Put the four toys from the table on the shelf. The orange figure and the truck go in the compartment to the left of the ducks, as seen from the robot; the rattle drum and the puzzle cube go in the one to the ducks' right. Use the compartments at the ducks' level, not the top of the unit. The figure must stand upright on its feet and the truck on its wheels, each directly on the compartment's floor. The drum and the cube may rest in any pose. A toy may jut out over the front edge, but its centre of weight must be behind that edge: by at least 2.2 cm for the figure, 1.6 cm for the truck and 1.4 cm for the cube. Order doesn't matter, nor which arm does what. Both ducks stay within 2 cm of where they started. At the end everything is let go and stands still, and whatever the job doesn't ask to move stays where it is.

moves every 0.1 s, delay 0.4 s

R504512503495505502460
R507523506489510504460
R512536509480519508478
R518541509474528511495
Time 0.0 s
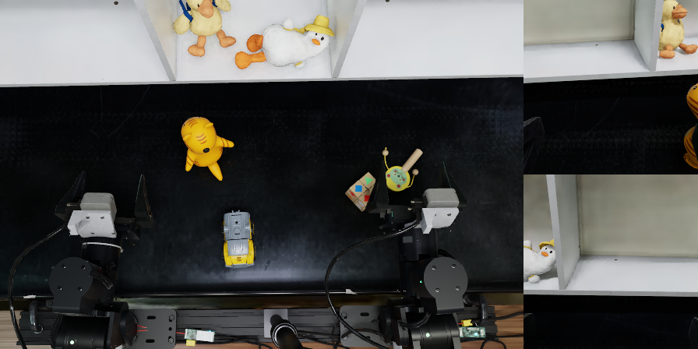C576 R561675298503499600600504497093 L443685298504507600600508495092

R523535508473535512500
R527521508477540513500
R526519510479541514500
R523520511482541514500
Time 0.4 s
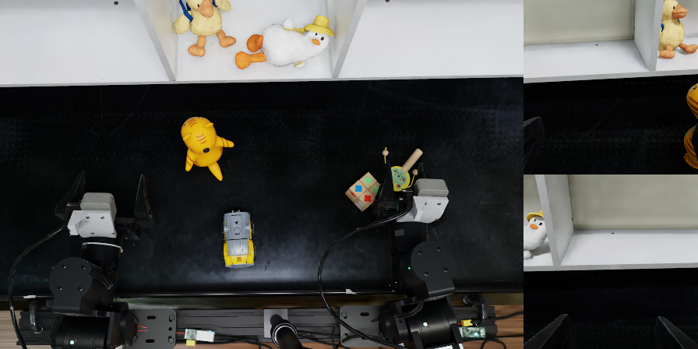C576 R561686300509519598599505490050 L443685298504507600600508495092

R517517513489534513500
R514515514495528511500
R509504512501518508500
R505497509503511504500
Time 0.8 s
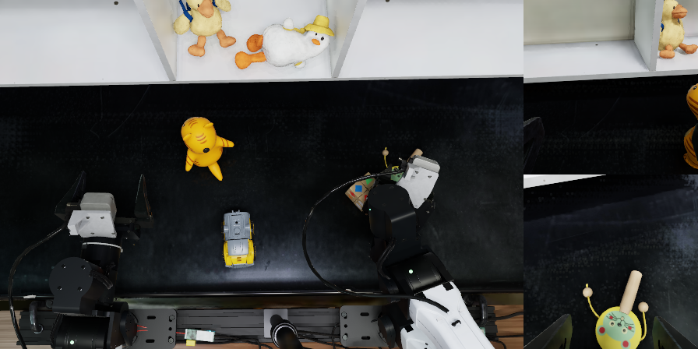C576 R567702302537558572589498455049 L443685298504507600600508495092

R502492507505506502500
R501491507504504501500
R501492506504503500500
R501492506503502500500
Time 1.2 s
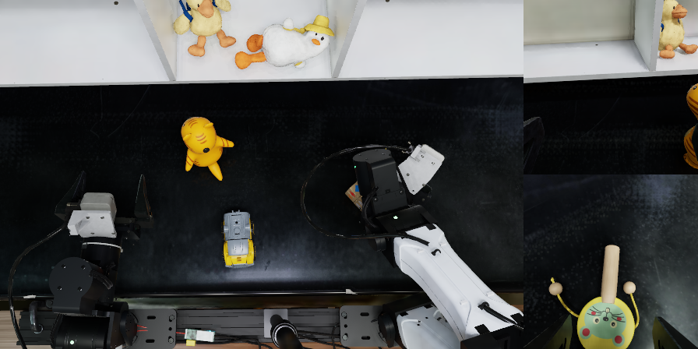C576 R571709305548570553576497435049 L443685298504507600600508495092

R502493505503502499500
R502495504
R502498502
R501499501
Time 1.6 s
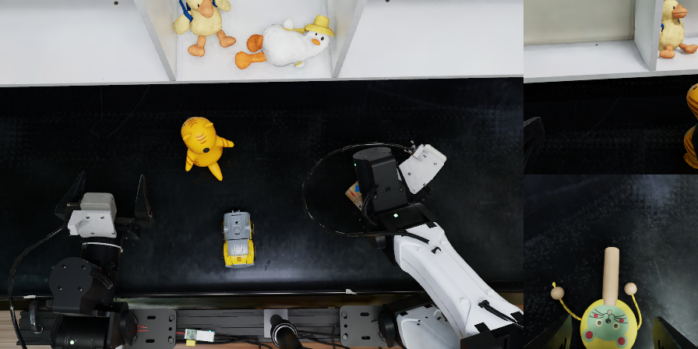C576 R571709305548570553574501432049 L443685298504507600600508495092

hold
hold
hold
hold
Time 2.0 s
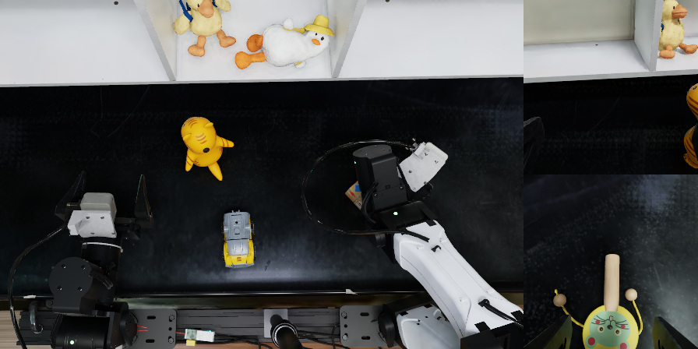C576 R571708306549569553573501431049 L443685298504507600600508495092

hold
R503505505500502500500
R507511511500504501500
R511517513499507500500
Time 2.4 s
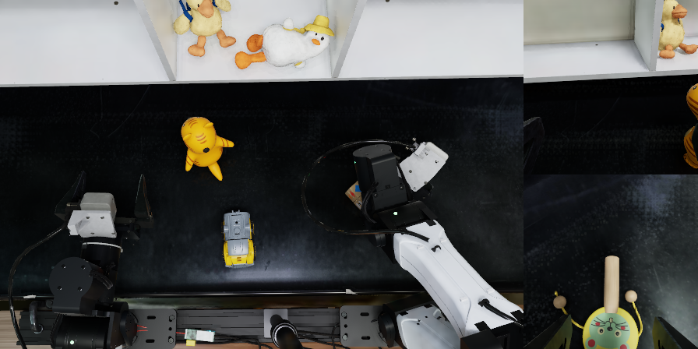C576 R571708306550569553572501431049 L443685298504507600600508495092

R512519513498509500500
R512519513498509500500
R513519513499508500500
R514519512500505500500
R515520511
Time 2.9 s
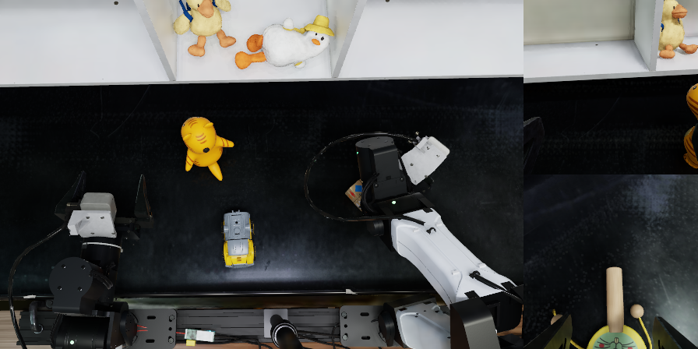C576 R573710310552568552569502428049 L443685298504507600600508495092

R513519508
R510519506496498500500
R504513503496497501500
R499509500496497501500
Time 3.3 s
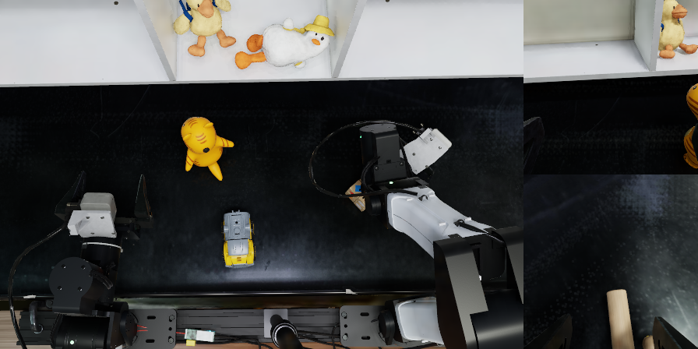C576 R577716315556568548563503422049 L443685298504507600600508495092

R497505499497497501500
R497505499497497501500
R497505498497497501500
R497505498497497501500
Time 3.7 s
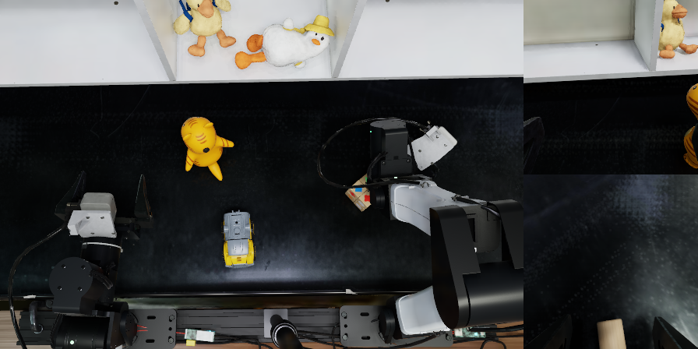C576 R582721318558567546560503420049 L443685298504508600600508495092

R498505498497498501500
R498504498
R499503498
hold
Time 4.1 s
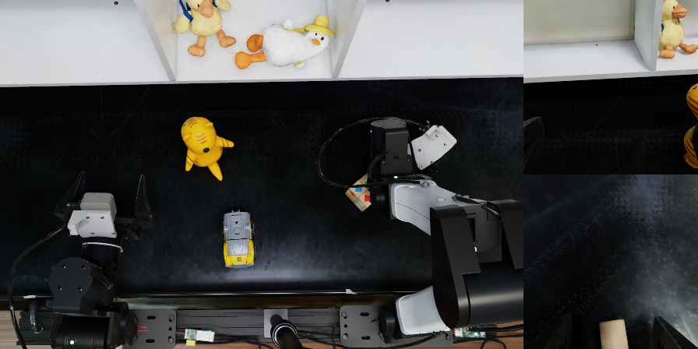C576 R582721319557568546561503421049 L443685298504508600600508495092

hold
hold
hold
hold
